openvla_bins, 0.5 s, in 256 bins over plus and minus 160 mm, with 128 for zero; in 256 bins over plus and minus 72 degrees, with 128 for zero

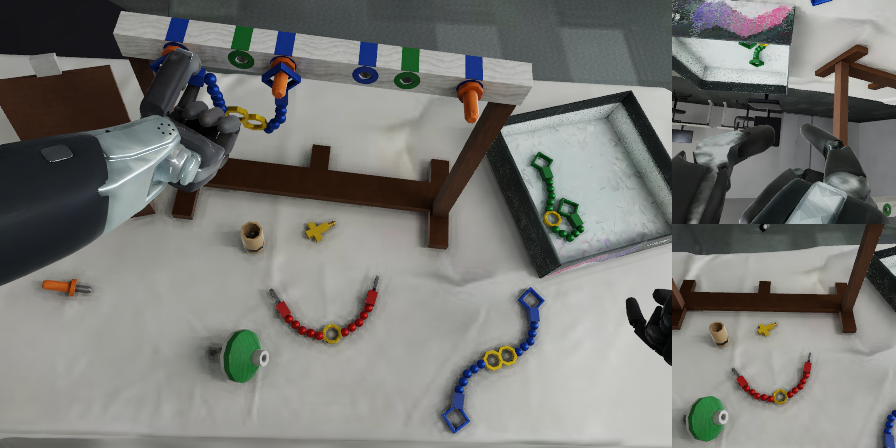R 360 88 604, -23 -51 83, -96 26 -10, 22, tips 9 18 126, 9 72 143, -2 35 87, -18 32 83, -36 29 82. L -141 -150 524, 8 -83 55, -25 52 82, 13, tips -8 15 126, -4 60 142, 4 34 85, 21 31 80, 37 31 78. Camera 757, 7 -40 -91

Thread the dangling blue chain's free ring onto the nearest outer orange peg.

128 128 128 128 128 128 74 128 128 128 128 128 128 128 128 128 128 128 128 128 128 128 128 127 132 128 128 128 0 128 128 128 128 128 128 128 128 128 128 128 128 128 128 128
